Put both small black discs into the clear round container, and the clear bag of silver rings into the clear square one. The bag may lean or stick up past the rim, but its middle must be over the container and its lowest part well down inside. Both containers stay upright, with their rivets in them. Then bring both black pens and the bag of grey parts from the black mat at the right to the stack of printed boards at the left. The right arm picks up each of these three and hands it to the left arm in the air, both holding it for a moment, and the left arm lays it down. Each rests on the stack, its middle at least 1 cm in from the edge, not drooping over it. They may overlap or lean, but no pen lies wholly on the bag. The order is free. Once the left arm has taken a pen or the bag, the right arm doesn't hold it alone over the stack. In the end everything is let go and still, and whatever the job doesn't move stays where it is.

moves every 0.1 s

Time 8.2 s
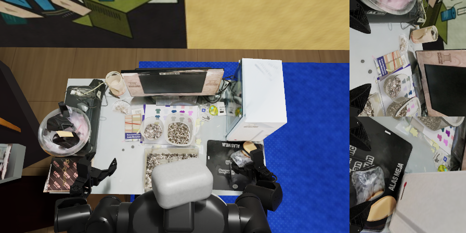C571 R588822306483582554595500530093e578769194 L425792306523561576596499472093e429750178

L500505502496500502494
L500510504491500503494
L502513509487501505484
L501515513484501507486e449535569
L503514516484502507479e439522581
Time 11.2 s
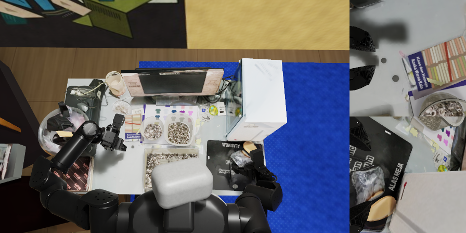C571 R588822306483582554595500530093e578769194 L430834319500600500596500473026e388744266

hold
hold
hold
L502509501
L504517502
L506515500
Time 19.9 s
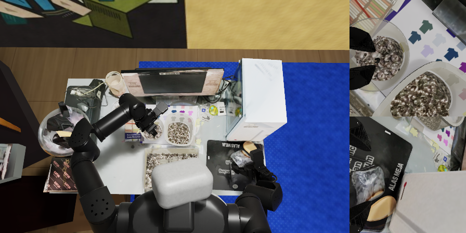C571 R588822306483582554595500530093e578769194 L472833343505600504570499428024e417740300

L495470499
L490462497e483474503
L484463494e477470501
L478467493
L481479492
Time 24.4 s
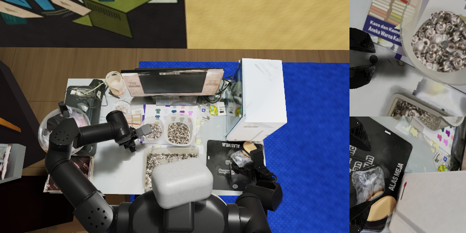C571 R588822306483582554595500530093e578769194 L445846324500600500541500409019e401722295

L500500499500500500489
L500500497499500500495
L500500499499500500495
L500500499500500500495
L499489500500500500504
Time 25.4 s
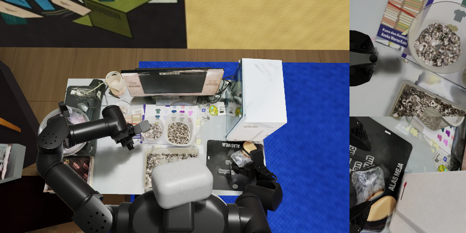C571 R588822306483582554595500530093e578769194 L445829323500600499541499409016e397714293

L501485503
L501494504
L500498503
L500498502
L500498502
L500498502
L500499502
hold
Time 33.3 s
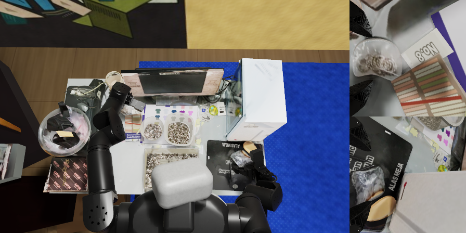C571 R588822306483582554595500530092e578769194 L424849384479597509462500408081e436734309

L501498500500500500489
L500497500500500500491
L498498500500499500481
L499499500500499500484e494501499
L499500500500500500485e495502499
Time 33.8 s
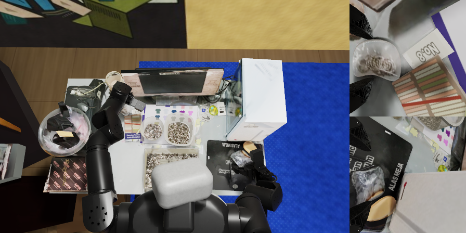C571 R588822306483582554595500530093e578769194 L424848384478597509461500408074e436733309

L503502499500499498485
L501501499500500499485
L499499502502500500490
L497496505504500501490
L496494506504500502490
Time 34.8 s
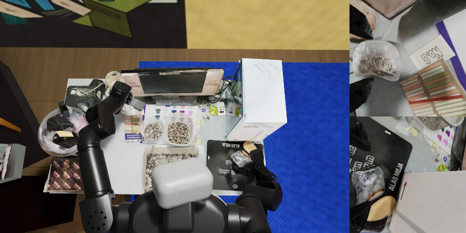C571 R588822306483582554595500530093e578769194 L423840384476596514462504408073e429720310

L501465486
L502462480
L502470482
L502478488
L501490494
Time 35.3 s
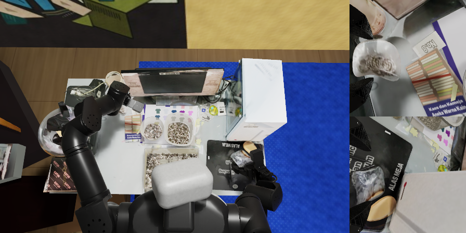C571 R588822306483582554595500530092e578769194 L424826377476596515462505408073e422703309

L500496499
hold
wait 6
L509496494499501500490
L518491488
L526488484497502499490
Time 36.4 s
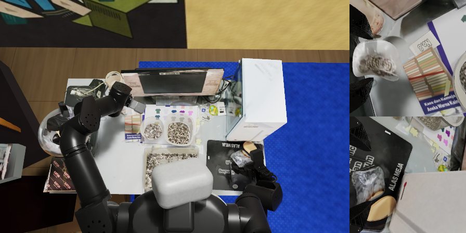C571 R588822306483582554595500530092e578769194 L428824374477596514461504408073e422699308

L529488483497503499490
L528489483497503499490
L530490482497503499490
L530492484498503499490
L532493485499504499490
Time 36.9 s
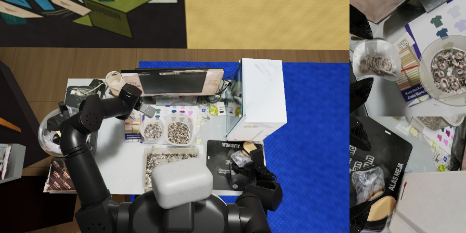C571 R588822306483582554595500530092e578769194 L442819366479597511457501410073e426693309

L532495485499505500490
L533496486499505500490
L534498487499505500490
L534499488500505500490
L534500488500505500490
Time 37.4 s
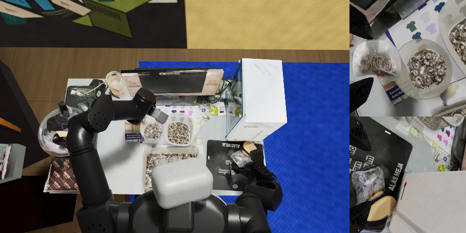C571 R588822306483582554595500530092e578769194 L458817361480597512450500413073e433691310

L534501487499505500490
L534501488499505500490e511508503
L534501487500505500490e510510503
L535503485499505499490
L535502486499505499490
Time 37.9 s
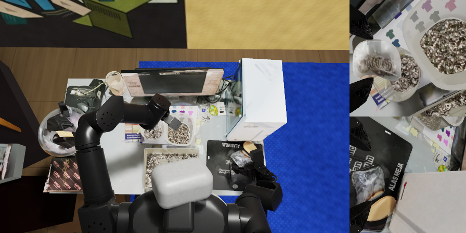C571 R588822306483582554595500530092e578769194 L475817356481597513443500418073e440694312

L534501487499505500490
L533501487500505500490
L533501487500505500490e513514503
L533501487499505500490e511517503
L535503484498504500490
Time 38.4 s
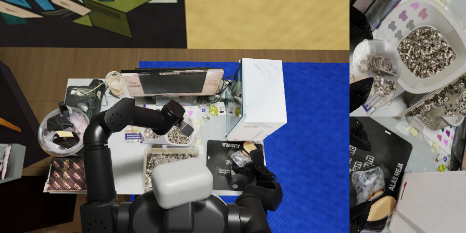C571 R588822306483582554595500530092e578769194 L491817351482597515436500423073e447698313

L535501487500504500490
L535501488500505500490
L533502488499505500490e514517501
L529510489500504500490e511526501
L526520488499502499490
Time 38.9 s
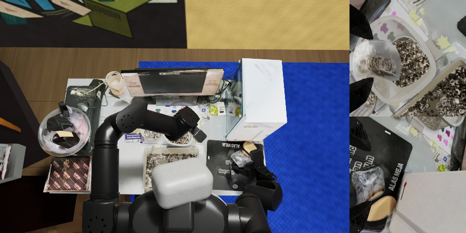C571 R588822306483582554595500530092e578769194 L506819347484597517431501428073e455705313

L515529491
L506533497
L500533498e499535498
L499530497e497534498
L499523496
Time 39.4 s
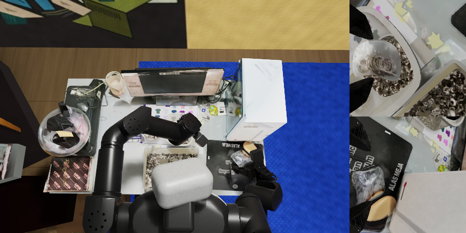C571 R588822306483582554595500530092e578769194 L510832346484597517429501429073e458718313

L499517498
L500509500500500500514
L500504499500501500508e497509499
L500501499500501500506e496506499
L499502497
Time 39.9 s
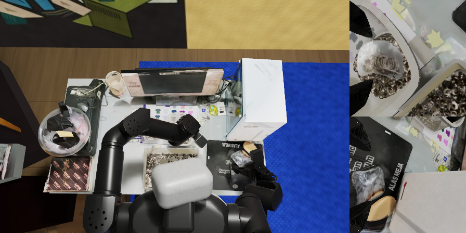C571 R588822306483582554595500530092e578769194 L509836346484597517429501429081e457723312

L500501498
hold
hold
L500490499
L500479500
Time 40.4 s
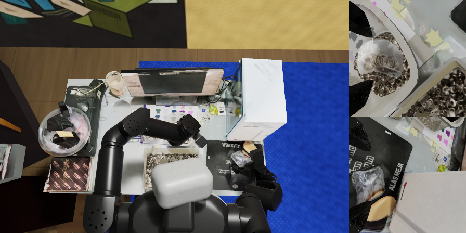C571 R588822306483582554595500530092e578769194 L509834345484597516429500429081e456721313

L499463499
L497454497e482479504
L494453492e478480504
L491459485
L492469487500500500460
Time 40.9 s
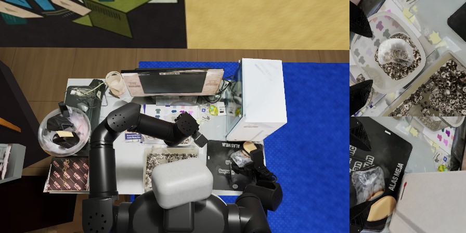C571 R588822306483582554595500530092e578769194 L506815341484597516430500429078e449711314

L494478492500500500460
L497489496500500500460
L499496499500500500475
L500499499500500500488e497504500
L499500499500500500495e497504500
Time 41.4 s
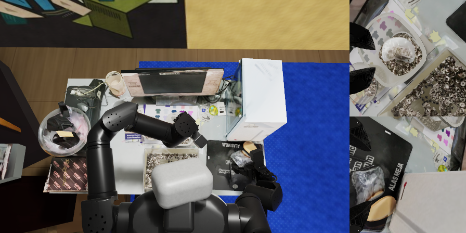C571 R588822306483582554595500530092e578769194 L505810340484597516430500429034e447708314

hold
hold
hold
hold
hold
hold
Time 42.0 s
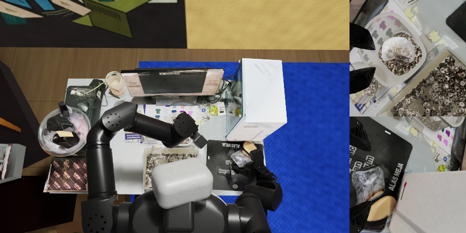C571 R588822306483582554595500530092e578769194 L505811339484597516430500429033e446709314

hold
L499500498499499499500e497501500
L496502494497497497500e489502500
L492504488494495494500e478503499
L487505482492492490500e466504497
L485503477490490487500e455506494
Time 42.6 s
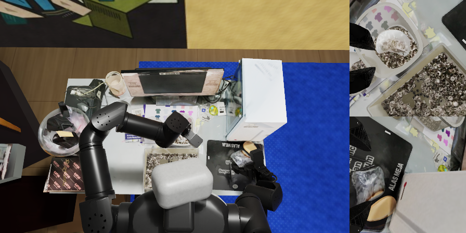C571 R588822306483582554595500530092e578769194 L501812333493600506436501423033e435710312

L483500473489488485500e448507490
L484496470489485483500e443508484
L484491469490483483500e440508478
L484486469491482483500e439508471
L483482470493481483500e439506464
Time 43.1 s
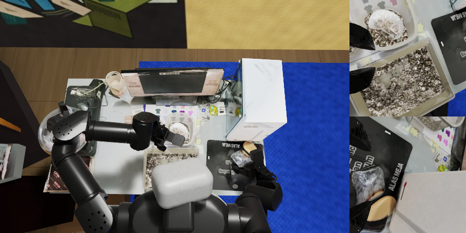C571 R588822306483582554595500530092e578769194 L494809317524597492461502408033e408714301

L482479472494481483500e441504457
L482477473495481485500e445503453
L482477476496480487500e453501451
L483478478498481489500e460499451
L484480481499483491500e467498452
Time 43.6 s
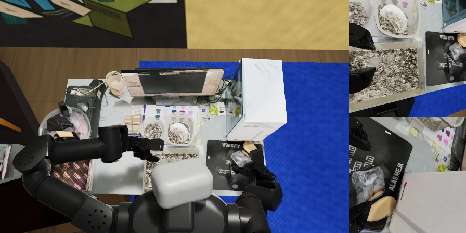C571 R588822306483582554595500530092e578769194 L485798304548588498495501400033e385714278

L486482482499486494500e475498457
L488486486499488496500e482497465
L491490490500491497500e487497473
L495494495500495498500e492498482
L499497498e497499492
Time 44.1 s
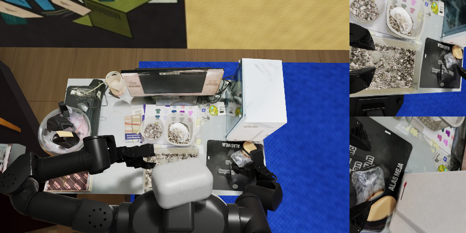C571 R588822306483582554595500530092e578769194 L481793298552585505511499401033e378713263

hold
hold
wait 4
R499501500e500499499
R498504498500499499500e502496495
R495509496e504491490
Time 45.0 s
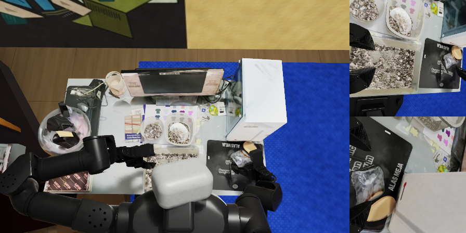C571 R587822306484582555595499530092e578768193 L481793298553585505511500401033e377713263

R493513493500499498500e506487485
R490515490501499498500e507482481
R487516487501499499500e508478478
R487517483501501500500e509476478
R486516481501503500500e510474478
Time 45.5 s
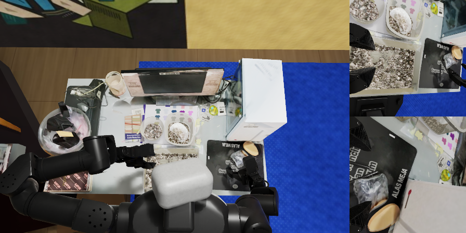C571 R582829302486580558596496529092e582759184 L481793298553585505511500401033e377713263

R487515478500506501500e511472479
R488514476499507502500e511472482
R492512474498509502500e510473484
R495511472497510502500e509474485
R497510473497510502500e508476488
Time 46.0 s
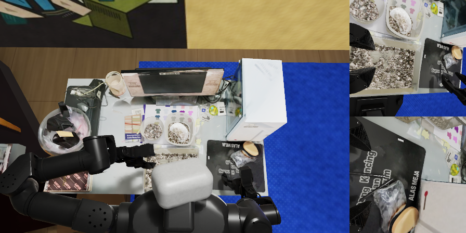C571 R579834291493580559599498514092e587746176 L481793298553585505511500401033e377713263

R499509475497509502500e507479490
R499507479497507501500e505484493
R500505486498504500500e503490496
R499502494e502496499
R500501497
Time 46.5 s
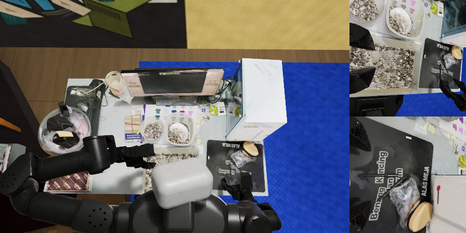C571 R579836284497582558600500505092e589740174 L481793298553585505511500401033e377713263

hold
hold
hold
hold
R500503501499500500460
R499505503499500500460
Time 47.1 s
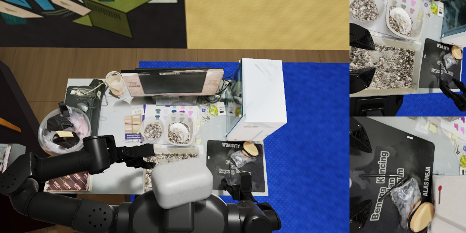C571 R579837284497582557600500505080e590741174 L481793298553585505511500401033e377713263

R499506505500500500460
R499506504500500501460
R500506504500500500467e507504505
R499506505500500500477e508504505
R498506504500500500488
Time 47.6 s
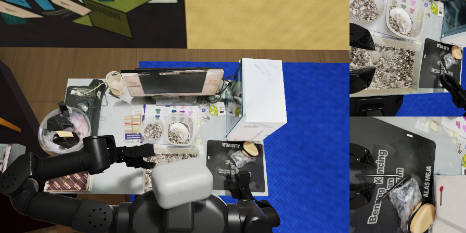C571 R579840286497582557600500505026e592744176 L481793298553585505511500401033e377713263

R498506503
R499508503
R500509503
R500509502
R500509501
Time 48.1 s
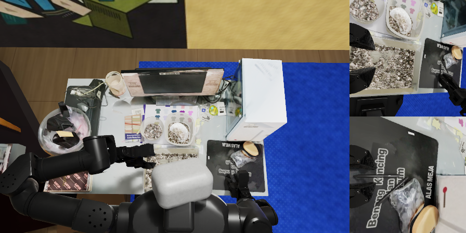C571 R579843287498582557600500504024e592746178 L481793298553585505511500401033e377713263

R499506500500500500476
R499502500500500500476
R499500501501500500483
R500500501501500500493
R499501499500500501493e504499501
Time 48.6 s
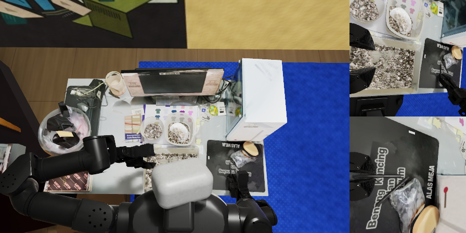C571 R578844287497582557600500504007e592746178 L481793298553585505511500401033e377713263

R499501499499500501493e504499501
R501494500
R501488501
R501484502
R501487501
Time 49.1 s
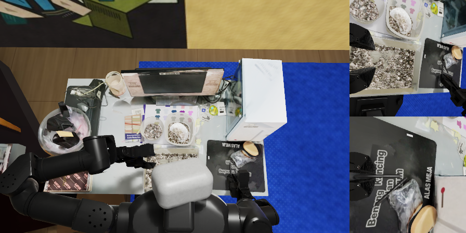C571 R578841287497583556600500505007e593745178 L481793298553585505511500401033e377713263

R501487501
R501486500
R501488501
R501494500
R501498500
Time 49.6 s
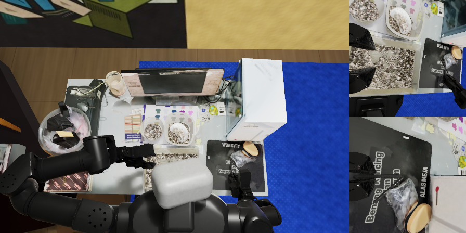C571 R578836287497583556600500505007e593743177 L481793298553585505511500401033e377713263

hold
hold
hold
R496499504501499500493e501501501
R485497511503496502493e502507505
R468494523505491506493e503515510
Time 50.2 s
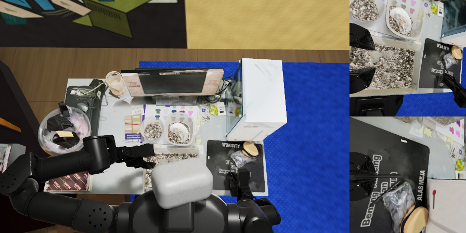C571 R574835289493581558600502508007e593745178 L481793298553585505511500401033e377713263

R453491532506486509493e504523517
R441486538508482510493e505530523
R431480541509478510493e506533529
R424474539510475510493e507535536
R420468536511472510493e508535542
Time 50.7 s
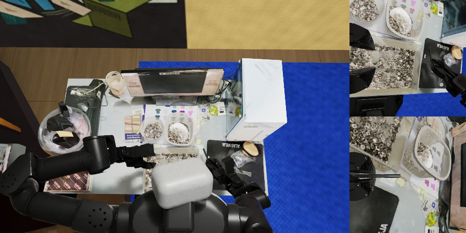C571 R541826306457568559588516545007e595759191 L481793298553585505511500401033e377713263

R420466527510470509493e508534547
R424464519510468506493e509532552
R431464511509467503493e509527556
R440467502508467501493e509522559
R451470496508468498493e510516559
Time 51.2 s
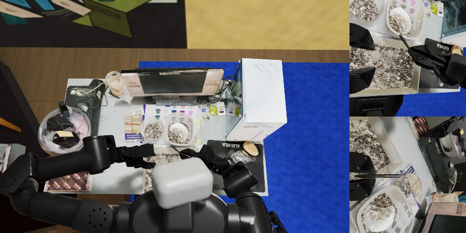C571 R507809309425557533548513587007e598772217 L481793298553585505511500401033e377713263

R463477491507469495493e510510557
R473482488506471493493e509505556
R484487488505475492493e509500552
R492491489504478491493e508496548
R500495491503481490493e507494543
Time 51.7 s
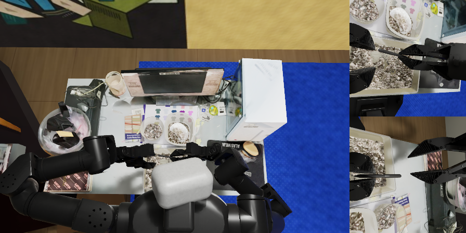C571 R497802302424565503505502600007e601774241 L481793298553585505511500401033e377713263

R504497492502484490493e506493537
R506498494501488491493e505493530
R506499497501491493493e504494521
R504500499501495496493e503496512
R503501500e502497504
